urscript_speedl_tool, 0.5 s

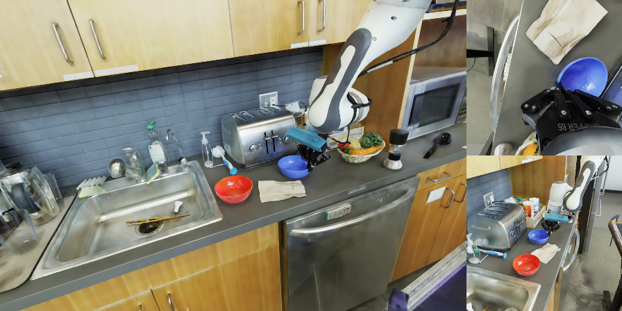R 243 447 768, -10 99 13, -61 -16 77, 5. Camera 493, -5 42 90, 99 12 0

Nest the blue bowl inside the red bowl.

speedl(in_tool([0.001, 0.011, -0.073, 0.01, 0.00, 0.00]), a=5)
rq_move(254)
